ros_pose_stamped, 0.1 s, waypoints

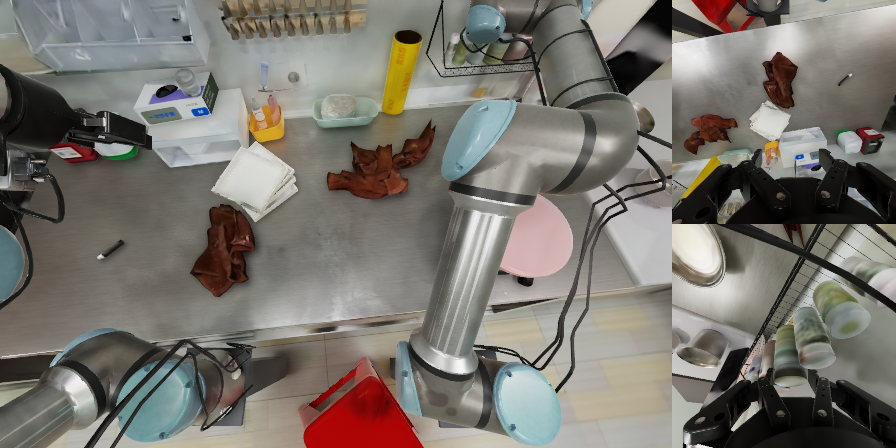R 916 -473 296, 40 -57 -72, 81 59 -2, 59. L 376 357 415, 47 -1 -88, 3 100 1, 87. Camera 77 10 746, 43 1 -90, 1 -100 0
right_pose: {position: {x: 0.9159, y: -0.4733, z: 0.2956}, orientation: {x: 0.415, y: 0.828, z: -0.178, w: 0.331}}
right_gripper: {position: 0.0594}
left_pose: {position: {x: 0.3757, y: 0.3567, z: 0.4154}, orientation: {x: 0.015, y: 0.970, z: 0.000, w: 0.243}}
left_gripper: {position: 0.0875}

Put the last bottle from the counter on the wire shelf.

right_pose: {position: {x: 0.9161, y: -0.4734, z: 0.3142}, orientation: {x: 0.413, y: 0.830, z: -0.174, w: 0.331}}
right_gripper: {position: 0.0592}
left_pose: {position: {x: 0.3754, y: 0.3569, z: 0.4157}, orientation: {x: 0.015, y: 0.970, z: -0.003, w: 0.243}}
left_gripper: {position: 0.0873}
